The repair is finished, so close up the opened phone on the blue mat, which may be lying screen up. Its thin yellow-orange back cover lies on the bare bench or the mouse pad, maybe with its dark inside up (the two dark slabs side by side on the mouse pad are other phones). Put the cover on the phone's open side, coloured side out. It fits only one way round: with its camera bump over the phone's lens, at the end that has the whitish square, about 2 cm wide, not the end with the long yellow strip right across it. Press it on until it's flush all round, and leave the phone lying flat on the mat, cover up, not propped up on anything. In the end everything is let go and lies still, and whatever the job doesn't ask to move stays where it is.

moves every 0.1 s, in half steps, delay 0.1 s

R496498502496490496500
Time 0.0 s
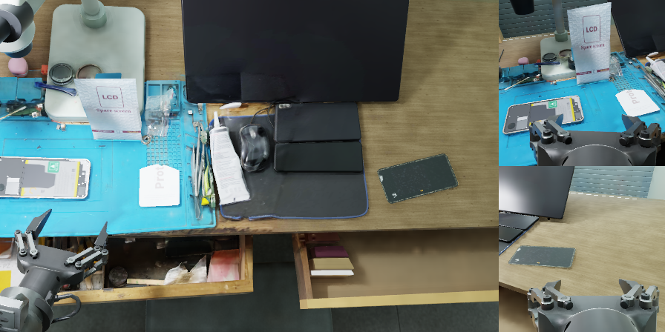C570 R662696298466559573591502540090e637672172 L464693288515559579598501480090e474650144

R492496506493482490500
R487492509487470483500e606438494
R481492509483462481500e632416499
R482496507479456475500
R479494511479454473500
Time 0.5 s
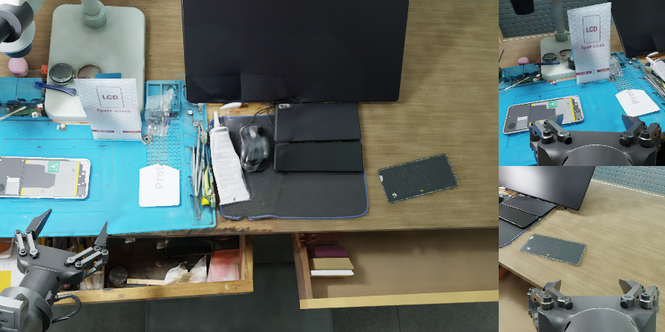C570 R659694300458571556578497562090e657660175 L464693288515559579598501480090e474650144

R475492517481452473500e629396555
R473494519483452473500e625382565
R471506514482452471500
R467508516482452471500
R461510520484452471500e580386608
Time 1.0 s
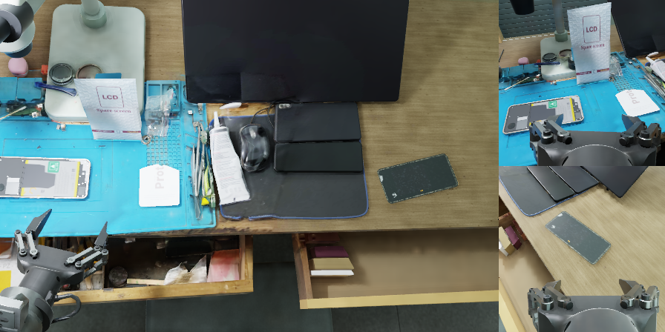C570 R651694304460587527546494588090e683636192 L464693288515559579598501480090e474650144

R459510526486452471500e568376618
R455522524486450469500
R450526527490450467500
R440534531492452468500
R434538532494450470500
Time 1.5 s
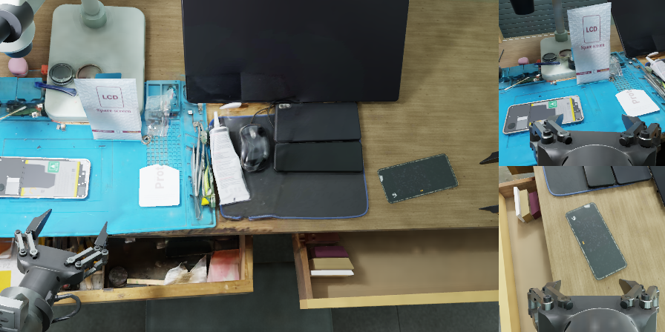C570 R639699311476597507507495600090e693611223 L464693288515559579598501480090e474650144

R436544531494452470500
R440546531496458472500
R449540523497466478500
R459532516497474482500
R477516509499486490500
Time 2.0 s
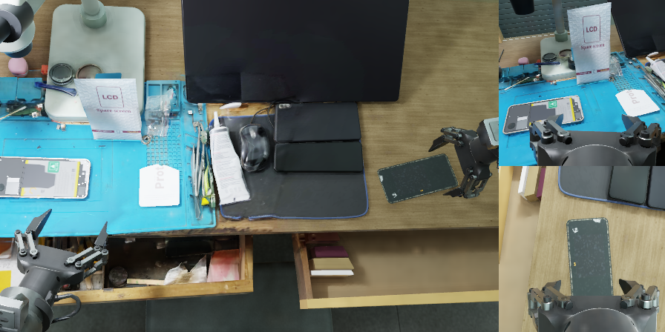C570 R626708318496600500474499597090e686592254 L464693288515559579598501480090e474650144

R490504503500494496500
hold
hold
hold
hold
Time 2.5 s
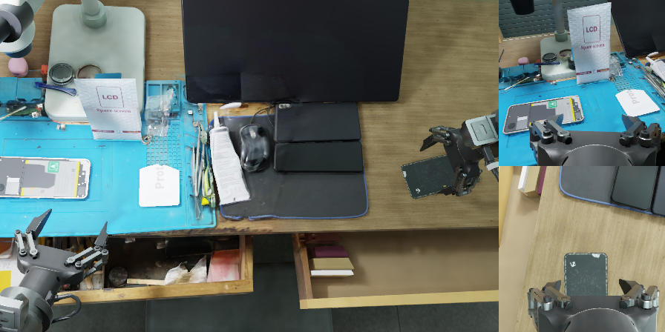C570 R625709319498600500472500596090e684590259 L464693288515559579598501480090e474650144

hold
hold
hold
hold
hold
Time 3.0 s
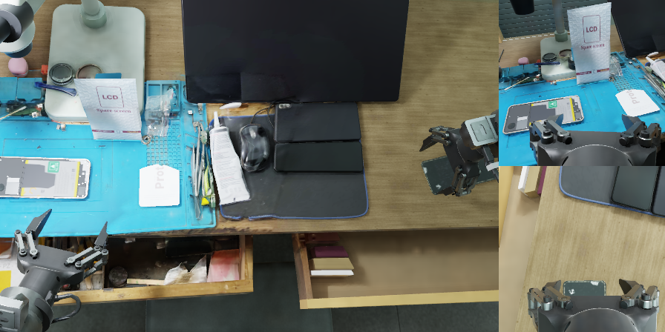C570 R625709319498600500472500596090e684590259 L464693288515559579598501480090e474650144

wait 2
R520502505
R538506508
R565508512
R579510512
R585510515
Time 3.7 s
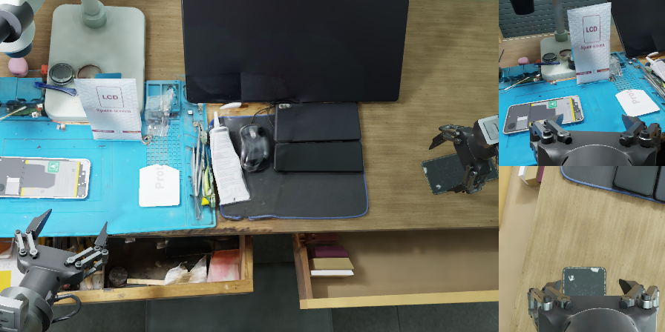C570 R635710321497600500470499595090e686591255 L464693288515559579598501480090e474650144

R585510513
R570508510
R556506507
R532504502
R516502499
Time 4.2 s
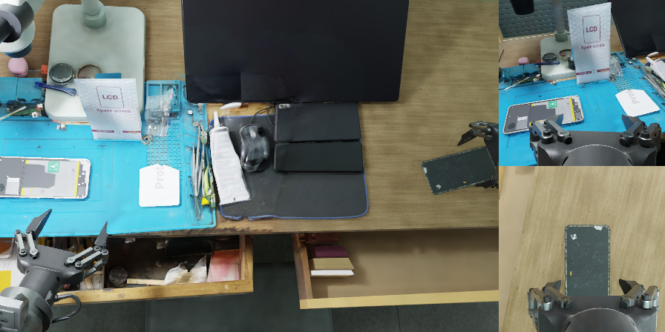C570 R649712324498600500472499596090e688594250 L464693288515559579598501480090e474650144

R504500496
R504500498
R504502498
R502502498
hold
hold
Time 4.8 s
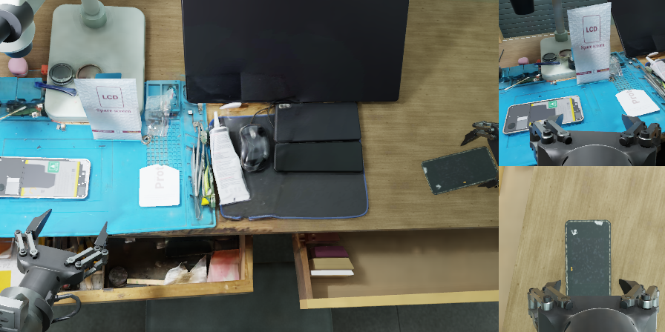C570 R649712324498600500472499596090e689594250 L464693288515559579598501480090e474650144

hold
R500504498500502500493
R500508498500502500493
R500512498500500502495
R500508498
R502508500
R500510500
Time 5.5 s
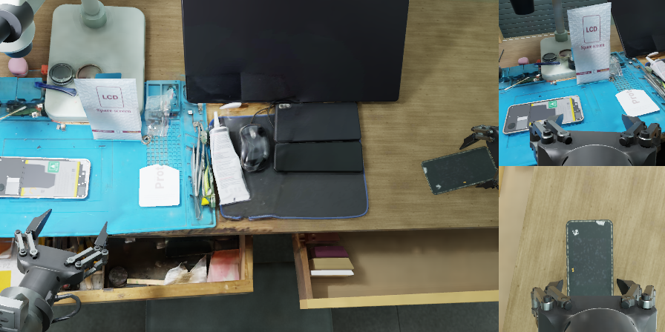C570 R649713323497600500472499596084e689594250 L464693288515559579598501480090e474650144

R500512500
R500512502
R500510502
R500508500
R500500500
